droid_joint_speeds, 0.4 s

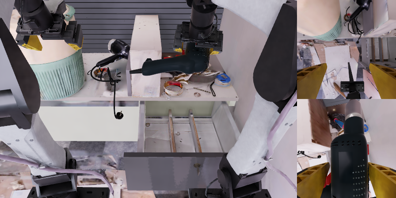R joints 17 86 91 -65 15 24, 357 -144 261, 53 -10 -84, -19 -98 0, 83. L joints 13 77 97 -83 7 12, 278 253 307, 47 -2 -88, -1 -100 1, 94. Camera -253 -2 544, 79 1 -62, 1 -100 0

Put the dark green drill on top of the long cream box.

[0.30, 0.64, 0.86, 0.05, 0.13, -0.05, 0.56, 0.00, 0.00, 0.00, 0.00, 0.00, 0.00, 0.00]
